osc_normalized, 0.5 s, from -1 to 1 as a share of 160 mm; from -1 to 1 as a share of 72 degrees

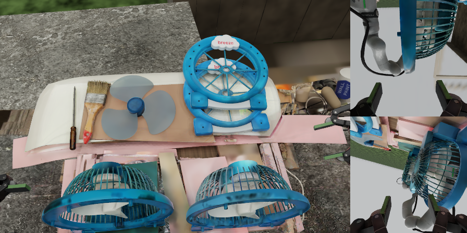R 400 -333 256, 2 92 -38, -95 -11 -30, 61. L 310 324 265, -6 -99 8, 100 -6 -2, 86. Camera 126 37 892, 51 -5 -86, -10 -99 0

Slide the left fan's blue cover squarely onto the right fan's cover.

[0.821, 0.032, -0.176, -0.438, -0.202, 0.195, -0.44, 0.000, 0.000, 0.000, 0.000, 0.000, 0.000, -1.00]
